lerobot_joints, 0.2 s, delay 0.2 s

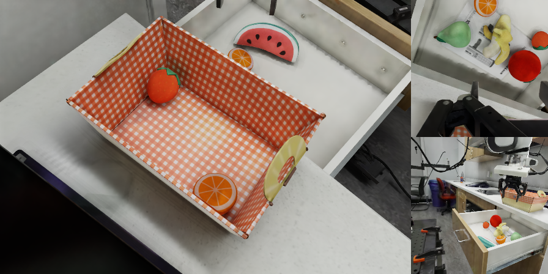R joints -10 9 3 -126 19 140 -54, 579 -37 82, 14 20 -97, -55 83 9, 74. Camera 921 239 519, -32 -32 -89, -74 67 2
{"j1.pos": -9.9, "j2.pos": 9.0, "j3.pos": 2.8, "j4.pos": -125.5, "j5.pos": 19.3, "j6.pos": 140.4, "j7.pos": -54.4, "grip.pos": 84}

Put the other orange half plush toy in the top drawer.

{"j1.pos": -4.3, "j2.pos": 17.6, "j3.pos": 3.2, "j4.pos": -104.2, "j5.pos": 15.6, "j6.pos": 129.7, "j7.pos": -36.5, "grip.pos": 76}
